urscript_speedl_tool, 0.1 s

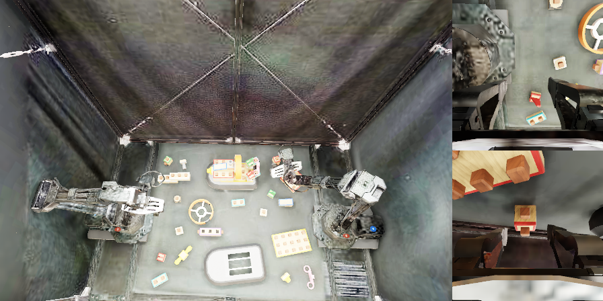R 261 1179 512, -22 66 72, -96 1 -29, 53. L -309 1029 226, 0 100 -1, 100 0 -3, 53. Camera 1228, 0 90 44, 100 0 0

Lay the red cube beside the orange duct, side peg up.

speedl(in_tool([0.000, 0.000, 0.000, -0.01, 0.00, -0.02]), a=5) # right
rq_move(0) # right
speedl(in_tool([0.000, 0.000, 0.000, 0.00, 0.00, 0.00]), a=5) # left
rq_move(0) # left
